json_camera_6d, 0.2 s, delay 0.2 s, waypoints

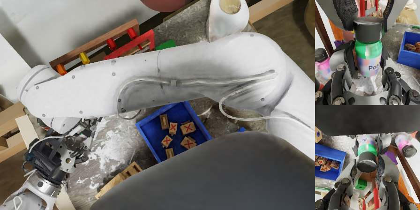R -178 44 878, -3 23 97, -80 -58 11, 34. L -174 48 934, 53 -84 10, 85 52 -11, 41. Camera 1022, 0 -21 -98
{"right": {"position": [-0.178, 0.044, 0.878], "rotation": [-0.593, 0.779, -0.205, -0.805, -0.582, 0.114], "gripper": 0.034}, "left": {"position": [-0.174, 0.048, 0.934], "rotation": [-0.043, -0.148, -0.988, 0.848, 0.518, -0.114], "gripper": 0.041}}

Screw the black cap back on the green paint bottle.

{"right": {"position": [-0.177, 0.044, 0.881], "rotation": [-0.833, 0.533, -0.151, -0.553, -0.813, 0.183], "gripper": 0.000}, "left": {"position": [-0.173, 0.049, 0.933], "rotation": [-0.041, -0.148, -0.988, 0.846, 0.521, -0.114], "gripper": 0.000}}
